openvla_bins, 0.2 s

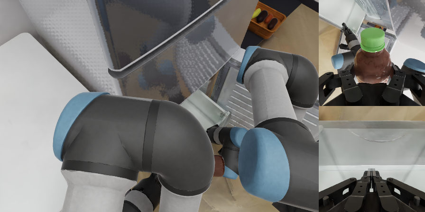R 199 134 1277, -36 6 93, -72 62 -32, 1. L 39 174 790, 55 -42 73, -4 -88 -47, 60. Camera 757, 0 -46 -89

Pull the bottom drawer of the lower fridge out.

135 134 125 126 130 128 0 128 128 128 128 128 128 61
